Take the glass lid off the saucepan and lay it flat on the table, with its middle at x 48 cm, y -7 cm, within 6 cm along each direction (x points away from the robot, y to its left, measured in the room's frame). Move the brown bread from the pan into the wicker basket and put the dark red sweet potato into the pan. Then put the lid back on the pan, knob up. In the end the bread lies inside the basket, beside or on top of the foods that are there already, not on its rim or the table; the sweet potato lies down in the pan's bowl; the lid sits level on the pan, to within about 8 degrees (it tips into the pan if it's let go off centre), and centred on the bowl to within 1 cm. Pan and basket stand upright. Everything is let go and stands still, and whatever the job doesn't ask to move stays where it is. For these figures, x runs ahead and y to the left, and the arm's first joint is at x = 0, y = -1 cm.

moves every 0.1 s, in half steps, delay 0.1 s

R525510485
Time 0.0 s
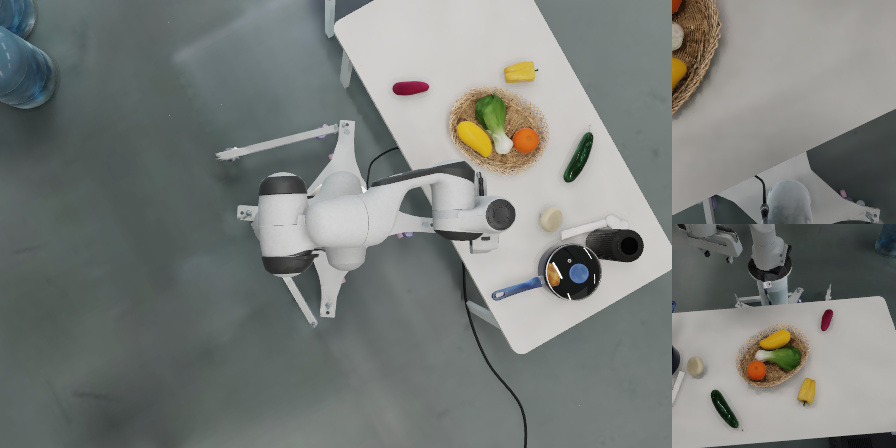C589 R597920256501600502505502400078e480840249

R549518472
R589534447
R621550427
R649564409497500505500
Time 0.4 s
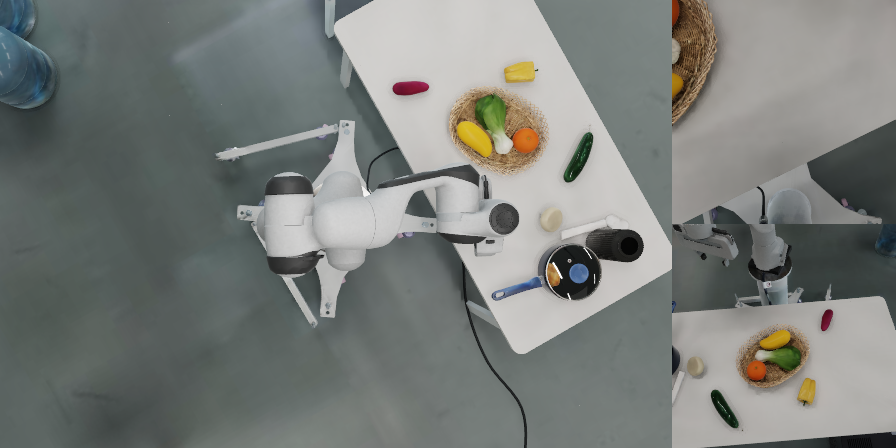C589 R604921252504600503504503400078e489837249

R666572402497500507500
R676578400496498509500
R680580399494498508500
R682580400494498508500
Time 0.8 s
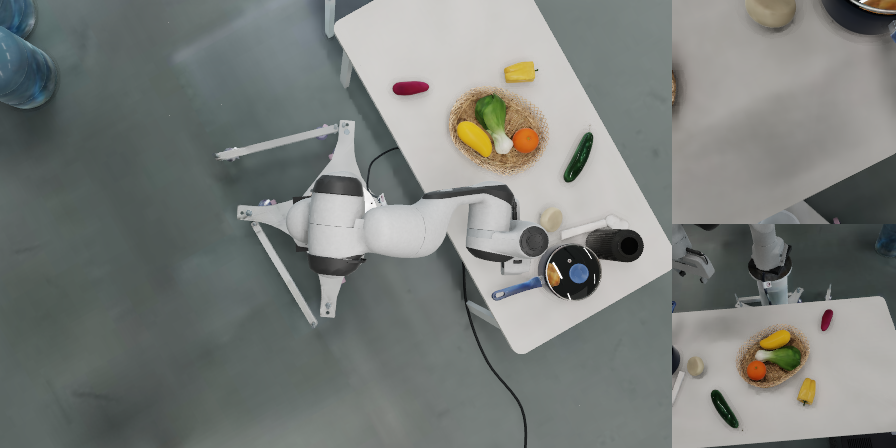C589 R625929238503600503503503400078e514833248

R682580400497498507500
R682578400497498505500
R683578403
R682578405
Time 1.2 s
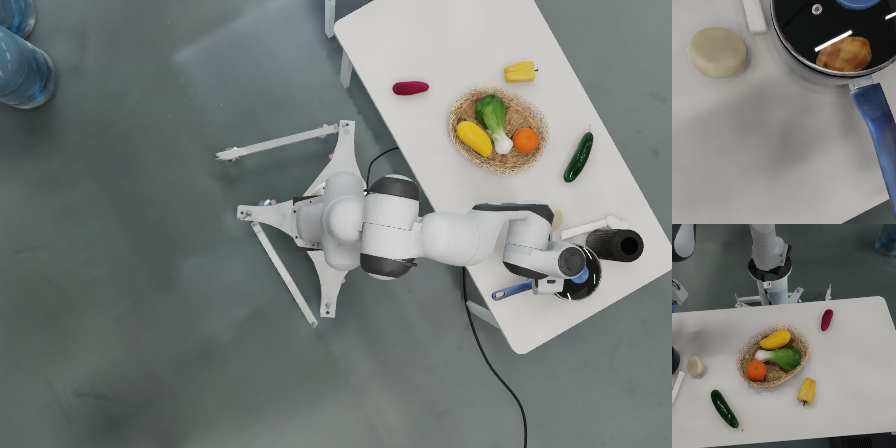C589 R646937226502600500503500400078e538837247

R680578406
R662572415
R644564424502498505500
R615552444502498505500
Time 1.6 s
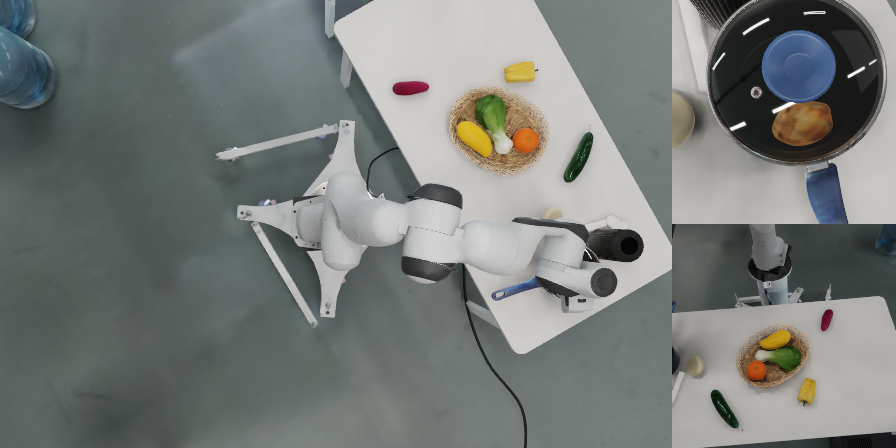C589 R670947211502600499502499400078e562849244

R589540460502498505500
R559526477505498504500
R536516488505498504500
R520510494505498503500
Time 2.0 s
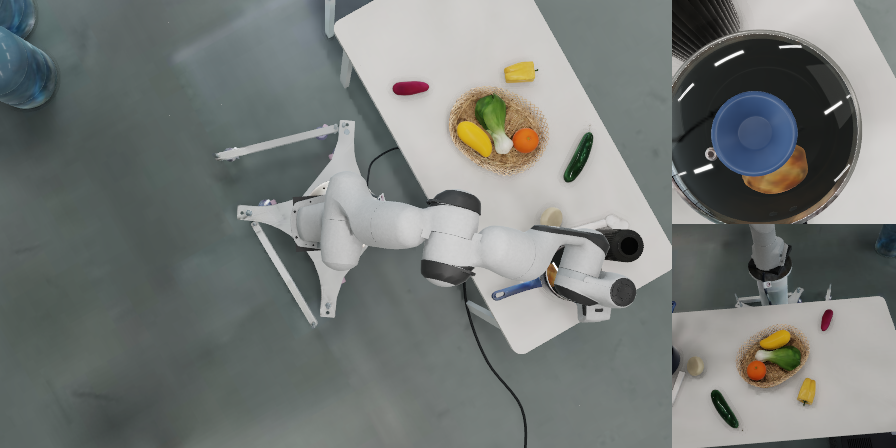C589 R680951207501600498502498400078e572858241

R512508499
R507508499
R504510500505498503500
R505510498
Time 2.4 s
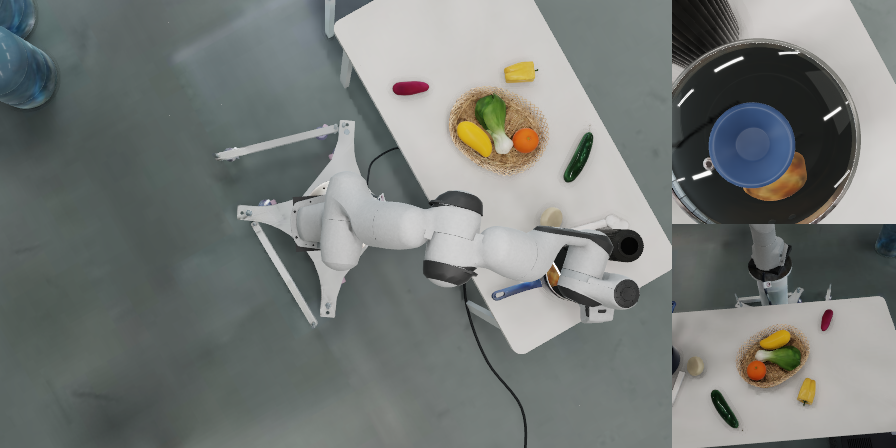C589 R681951207501600499502499400078e573859241

R504508500
R503504499
R502502501
hold
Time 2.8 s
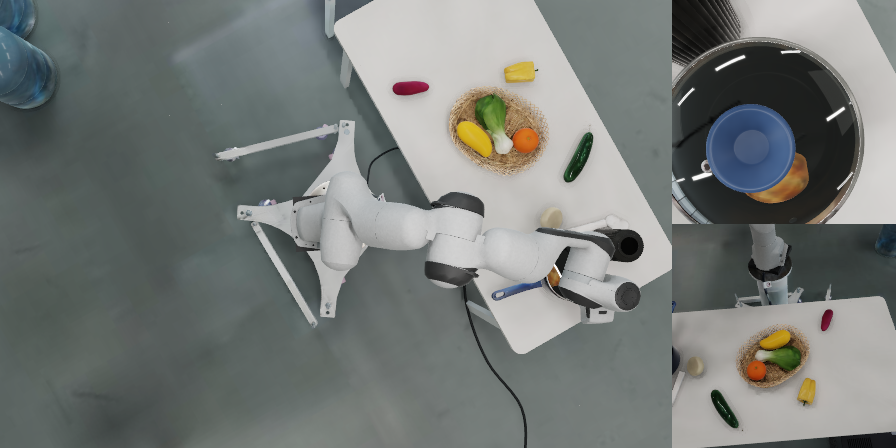C589 R682952206500600500503500400078e574860240

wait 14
R510518511
R525538523
R534558531
R544574534
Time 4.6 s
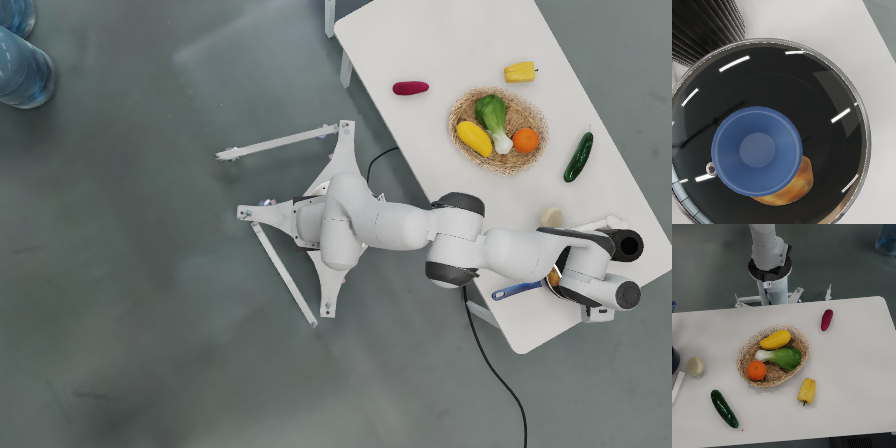C589 R682954209499600502504502400078e575862240

R543576525
R541572515
R534566507495502497500
R528562502495504496500
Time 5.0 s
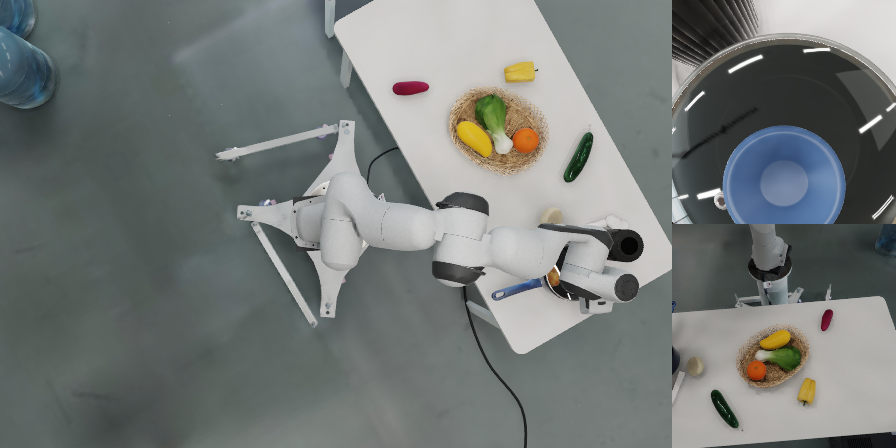C589 R685964212498600502504502400078e579867241

R524552500495504496500
R522544501495504496500
R521536503497504496500
R521532503
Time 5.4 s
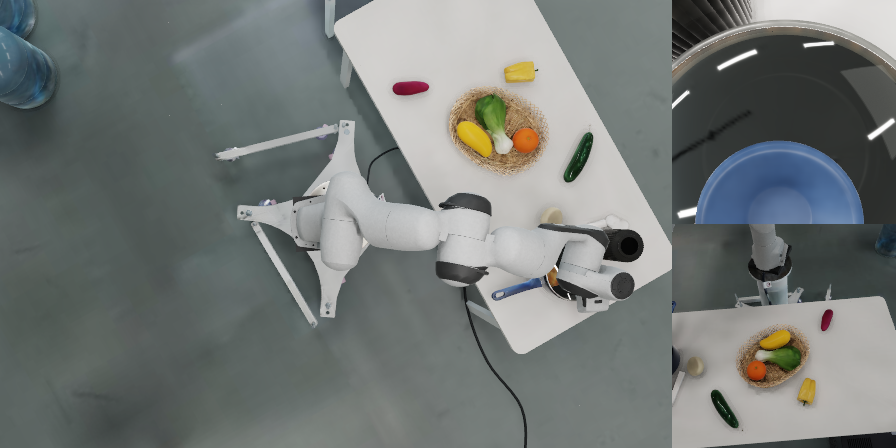C589 R685971212498600501504501400078e581870240

R521524503497504496500
R521518503497504496500
R521512503495504496500
R519510502495504496500
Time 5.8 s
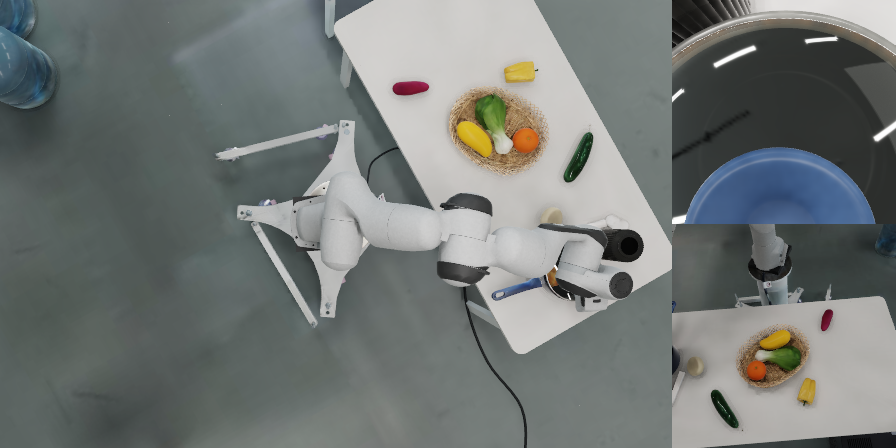C589 R686973212498600501504502400078e582871240

R519510502495502496494
R519510502497502496494
R516510503497502496489
R511508501497502496489
